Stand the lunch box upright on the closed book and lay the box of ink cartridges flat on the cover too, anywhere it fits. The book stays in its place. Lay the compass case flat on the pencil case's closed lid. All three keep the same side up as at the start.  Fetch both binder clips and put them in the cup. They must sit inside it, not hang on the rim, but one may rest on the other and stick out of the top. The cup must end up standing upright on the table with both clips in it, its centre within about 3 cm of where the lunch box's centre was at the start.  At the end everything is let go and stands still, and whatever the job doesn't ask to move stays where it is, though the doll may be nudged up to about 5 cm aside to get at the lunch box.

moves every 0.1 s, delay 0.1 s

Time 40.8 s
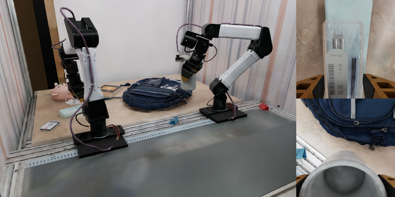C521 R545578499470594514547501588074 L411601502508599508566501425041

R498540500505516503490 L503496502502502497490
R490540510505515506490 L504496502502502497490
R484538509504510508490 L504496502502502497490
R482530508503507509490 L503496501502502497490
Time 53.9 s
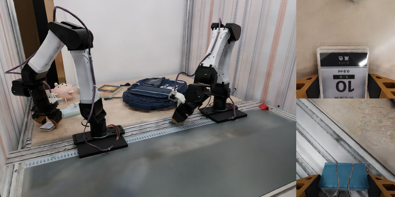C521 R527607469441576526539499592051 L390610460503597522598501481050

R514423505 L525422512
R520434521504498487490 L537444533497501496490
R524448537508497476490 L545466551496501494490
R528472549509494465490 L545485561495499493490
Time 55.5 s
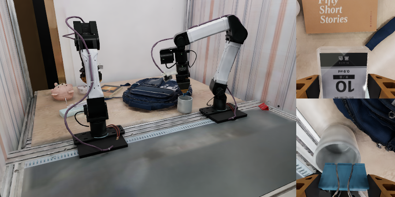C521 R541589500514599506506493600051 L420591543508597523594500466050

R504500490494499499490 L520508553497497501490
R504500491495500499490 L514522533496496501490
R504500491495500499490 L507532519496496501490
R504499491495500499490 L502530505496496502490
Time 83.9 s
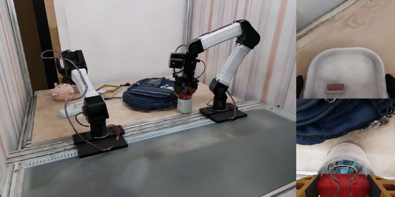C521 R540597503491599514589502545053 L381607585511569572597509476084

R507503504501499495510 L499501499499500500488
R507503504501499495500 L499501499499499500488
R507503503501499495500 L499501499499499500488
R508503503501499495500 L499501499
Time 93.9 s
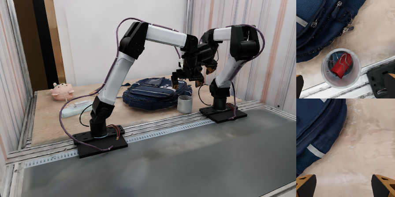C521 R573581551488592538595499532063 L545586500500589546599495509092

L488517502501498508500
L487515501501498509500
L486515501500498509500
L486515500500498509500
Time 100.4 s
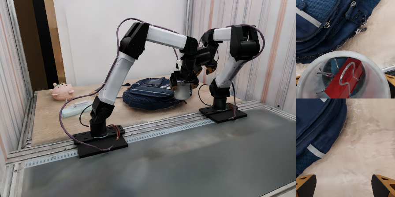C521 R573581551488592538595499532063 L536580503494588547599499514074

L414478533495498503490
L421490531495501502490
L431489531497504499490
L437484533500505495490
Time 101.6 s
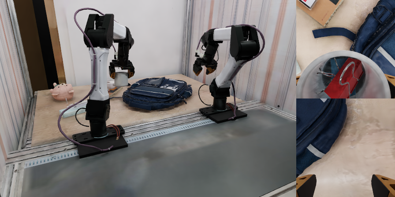C521 R573581551488592538595499532063 L454580535483594531594506534074

L444483557511507496490
L442484558511507497490
L441483558511507498490
L439482558512506499490
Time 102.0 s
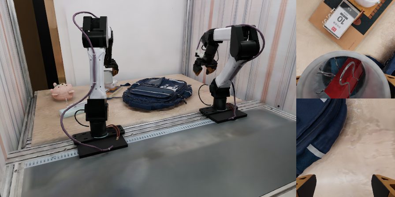C521 R573581551488592538595499532063 L431581548483593532593504537074

L438481556512506499490
L440485552511505500490
L441489548509505500490
L455504540507506500490
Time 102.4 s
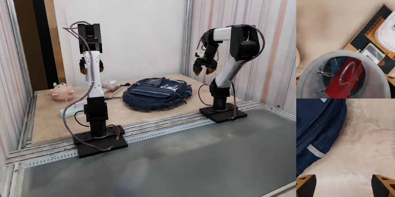C521 R573581551488592538595499532063 L407581563480590537591504541074

L466517534506506500490
L484528524505507499490
L493530525507507499490
L499520528510507500490
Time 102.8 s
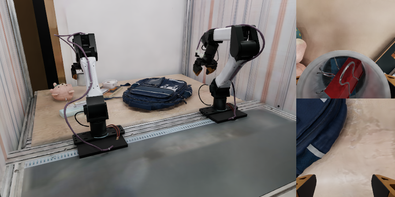C521 R573581551488592538595499532063 L397594567480592533591505541074

L500514529511506500490
L500502527512505500490
L501494524511505500490
L501488521511505500490
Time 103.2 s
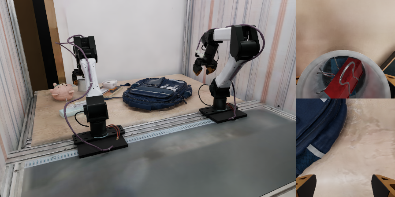C521 R573581551488592538595499532063 L396601569481592534591504540074

L501487521510505500490
L502487519510505500490
L502487519509505500490
L502487518509505500490
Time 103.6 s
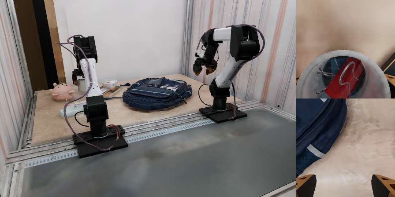C521 R573581551488592538595499532063 L396600569480592535591504540074

L502487518509505500490
L502487518509505500490
L502487518509505500490
L502487518509505500490
L502487518509505500490
L502488517508505500490
L501489513507503500490
L500491509505502500490
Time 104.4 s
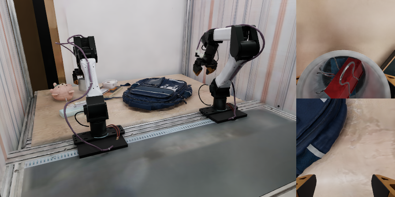C521 R573581551488592538595499532063 L397599572482590540593502537074

L500492507504501501490
L499493506503501501490
L499493505
L500493504
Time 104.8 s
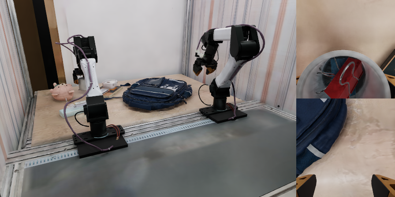C521 R573581551488592538595499532063 L396599573482589541593502537074

L500493504
L500493504
L499493504
L500493504
L500493504
L500493504
L499499505
L499503506
L499509508
L499516508
L499521507
L500522506
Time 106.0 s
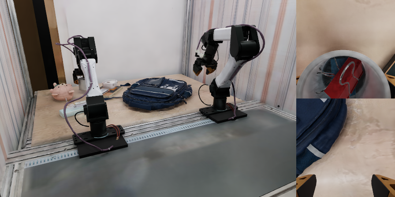C521 R573581551488592538595499532063 L396601575482588543593502537074

L500515504
L501509503
L501505502500500500516
L501504501500500500516
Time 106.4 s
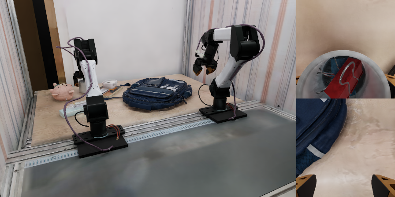C521 R573581551488592538595499532063 L395604576482588543593502537077

L501504501500500499511
L502506498
L503506497
L503506497
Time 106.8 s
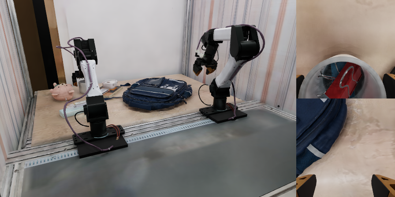C521 R573581551488592538595499532063 L395603577481587545593501537088

L503499495
L504491493
L505471489
L507452484
L511439473
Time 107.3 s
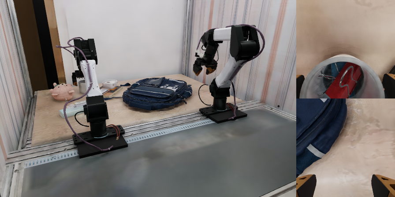C521 R573581551488592538595499532063 L395601577481588545593501537088

L515431462
L516439459
L515456460497500499500
L512482469495500498500
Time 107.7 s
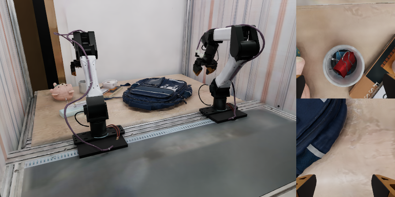C521 R573581551488592538595499532063 L398581570480585549593501537088

L510500476493500497500
L507505482493500497500
L507502484494500497500
L507501485494500498500
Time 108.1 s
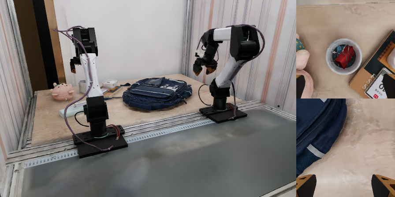C521 R573581551488592538595499532063 L398580568480586547593501537088

L507501485494500498500
L506501485494500498500
L506501486495500498500
L506500486495500498500
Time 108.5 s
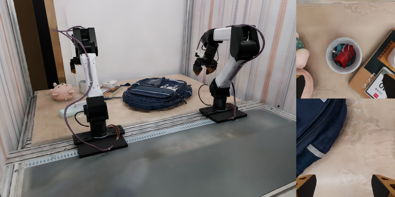C521 R573581551488592538595499532063 L398580568480586547593501537088

L506500486495500498500
L506500486495500498500
L506500486495500498500
L506500486495500498500
L506500487495500498500
L505498490497500499500
L503496494
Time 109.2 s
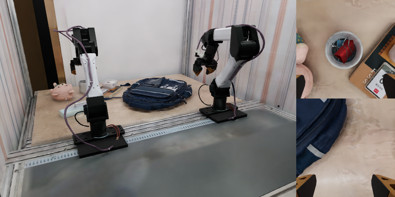C521 R573581551488592538595499532063 L399582565482588543593501537088

L502494496
L502493498
L502493498
L502493498
L502493498
L502493498
L502493498
L502493498
L502493498
L502493498
L502493498
L502494498
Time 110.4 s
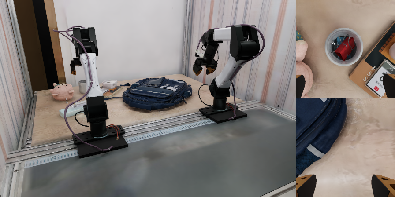C521 R573581551488592538595499532063 L400582565482588543593501537088

L501496499
hold
hold
hold
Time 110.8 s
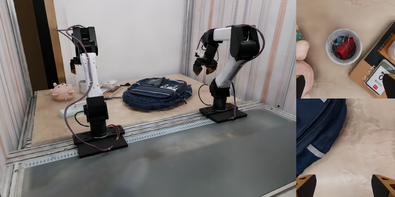C521 R573581551488592538595499532063 L400581564482588543593501537088

hold
hold
hold
hold
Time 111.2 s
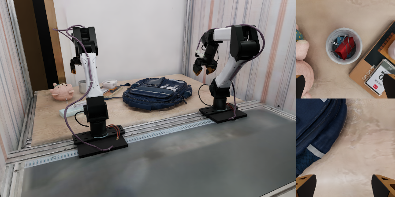C521 R573581551488592538595499532063 L400581564482588543593501537088

done
